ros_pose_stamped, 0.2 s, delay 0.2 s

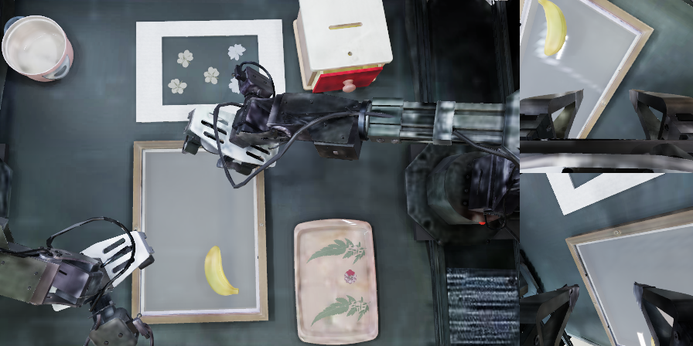R 54 6 118, -4 53 -85, -29 -82 -49, 58. L -123 124 119, -4 -18 -98, -50 86 -14, 58. Camera -79 -55 810, 14 -4 -99, -1 -100 4
right_pose: {position: {x: 0.0540, y: 0.0056, z: 0.1177}, orientation: {x: -0.952, y: 0.137, z: 0.061, w: 0.267}}
right_gripper: {position: 0.0577}
left_pose: {position: {x: -0.1233, y: 0.1244, z: 0.1186}, orientation: {x: 0.256, y: -0.962, z: 0.082, w: 0.043}}
left_gripper: {position: 0.0579}

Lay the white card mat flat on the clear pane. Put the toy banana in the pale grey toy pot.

right_pose: {position: {x: 0.0817, y: 0.0027, z: 0.1091}, orientation: {x: -0.936, y: 0.279, z: 0.077, w: 0.198}}
right_gripper: {position: 0.0571}
left_pose: {position: {x: -0.1565, y: 0.1048, z: 0.1138}, orientation: {x: 0.178, y: -0.984, z: 0.000, w: -0.002}}
left_gripper: {position: 0.0574}
